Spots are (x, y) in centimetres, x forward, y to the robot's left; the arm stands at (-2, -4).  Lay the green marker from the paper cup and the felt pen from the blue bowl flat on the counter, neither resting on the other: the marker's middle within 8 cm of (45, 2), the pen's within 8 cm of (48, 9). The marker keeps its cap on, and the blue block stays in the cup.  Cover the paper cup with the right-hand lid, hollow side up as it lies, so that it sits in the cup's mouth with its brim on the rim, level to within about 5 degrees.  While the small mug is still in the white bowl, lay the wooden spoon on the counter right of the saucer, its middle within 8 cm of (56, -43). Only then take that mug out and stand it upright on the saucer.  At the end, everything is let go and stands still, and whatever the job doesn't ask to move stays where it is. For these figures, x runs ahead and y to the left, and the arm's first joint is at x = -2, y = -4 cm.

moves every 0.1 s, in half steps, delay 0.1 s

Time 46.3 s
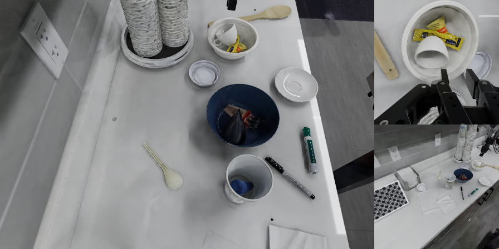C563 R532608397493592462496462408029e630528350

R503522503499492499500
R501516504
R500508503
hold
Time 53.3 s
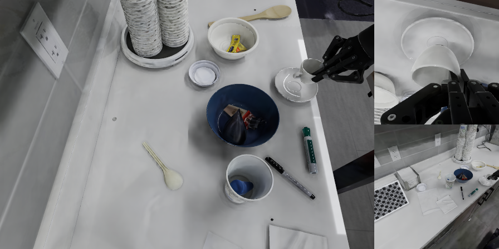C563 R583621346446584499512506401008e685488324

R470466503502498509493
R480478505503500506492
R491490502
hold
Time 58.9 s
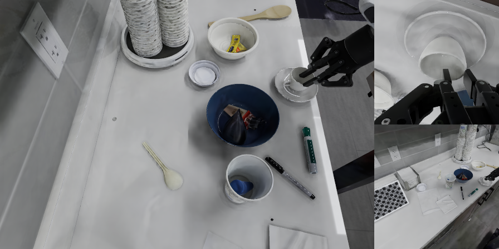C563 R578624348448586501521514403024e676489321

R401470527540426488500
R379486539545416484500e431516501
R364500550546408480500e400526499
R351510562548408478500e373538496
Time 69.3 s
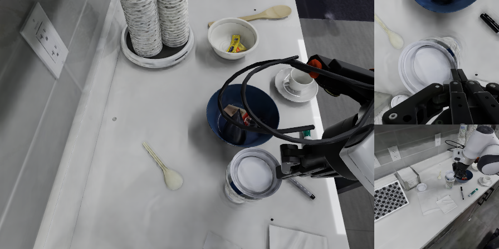C563 R543602279468595504594532494004e666492308

R494536500
R494524500
R496516501
R496510501
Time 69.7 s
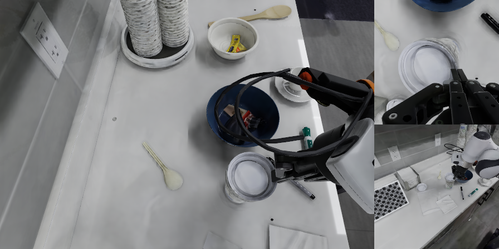C563 R542606279468595504595532494004e664493307

R496506501
R496506501497502503518
R496506501497502503518
R497506500497502503517
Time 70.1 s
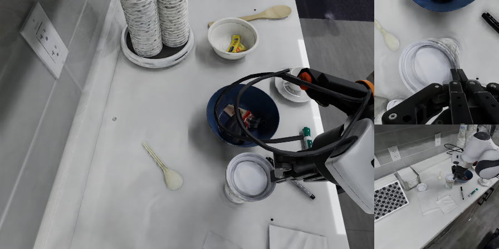C563 R542607279468595504594533494009e664493307

R499506501499500501508
R499504501
hold
hold
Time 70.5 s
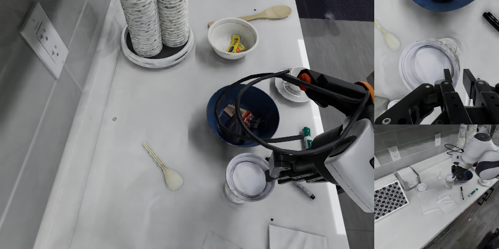C563 R542607279467594504594533493022e663493306

hold
hold
hold
hold
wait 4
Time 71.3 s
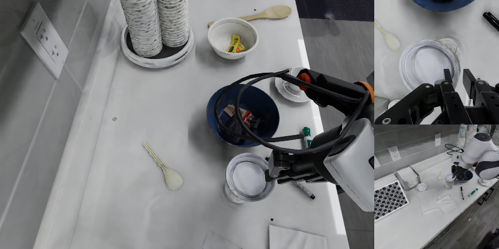C563 R542608279467594503594533493022e663493307

hold
R506486500
R510472499
R518452500
R527436500
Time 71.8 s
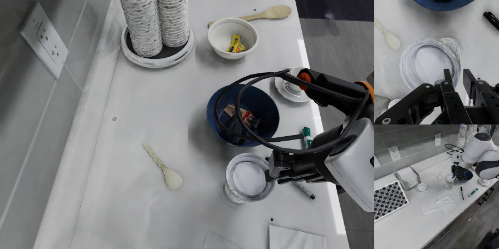C563 R541607278466594503594534493022e664493307

R544418504
R558406507
R567404512
R573406512
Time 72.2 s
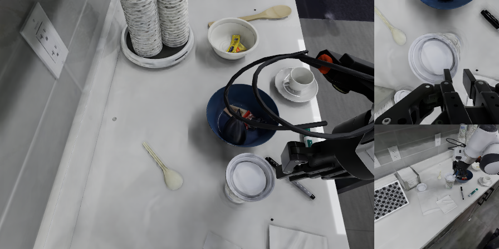C563 R544596278466594502594534494022e670491311

R567426512503504497540
R559444512503504497540
R545468511503504497540
R532486509503504497540
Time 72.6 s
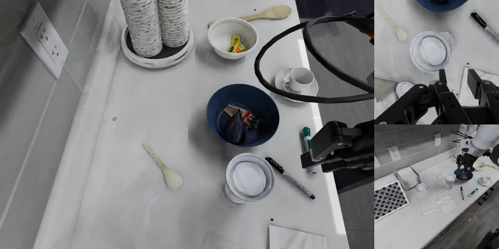C563 R550585278466594501594534495038e679488316

R524498508503506497540
R519502507503506497535
R517500507503504497526
R517498507504504499517
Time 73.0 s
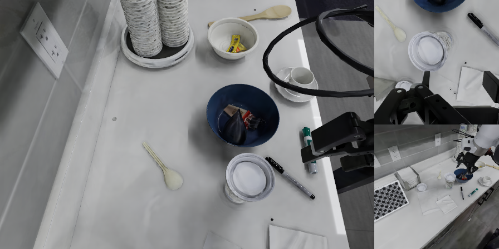C563 R552584279466594501594534494076e681488317

R515496505504504499508
R511496503
R507498502
R503498503
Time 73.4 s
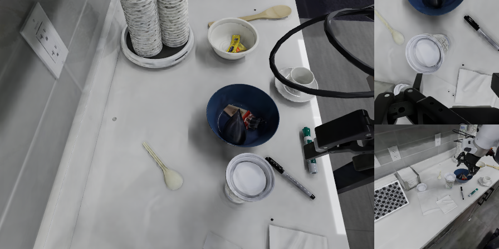C563 R554584279467594503594533493088e682488318

hold
hold
hold
hold
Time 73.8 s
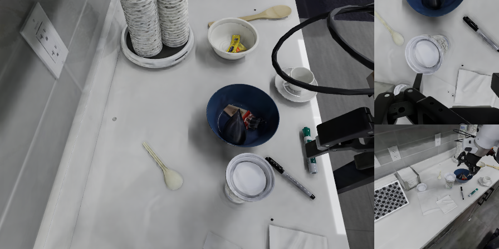C563 R554583279467594503594533493088e682488318

hold
hold
hold
hold
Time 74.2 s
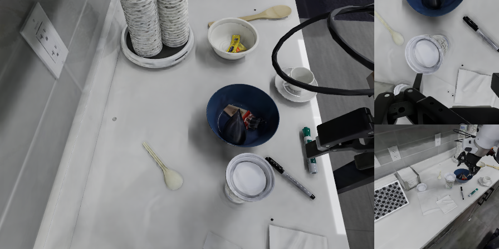C563 R554583279467594503594533493088e682488318

hold
hold
hold
hold
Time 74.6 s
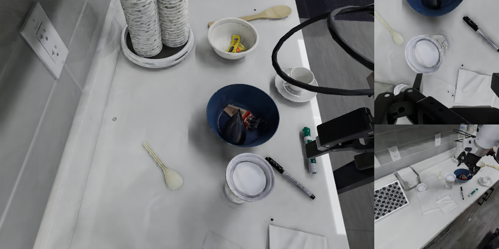C563 R554583279467594503594533493088e682488318

hold
hold
hold
hold
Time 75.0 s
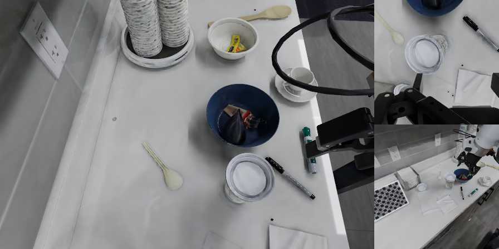C563 R554583279467594503594533493088e682488318

done
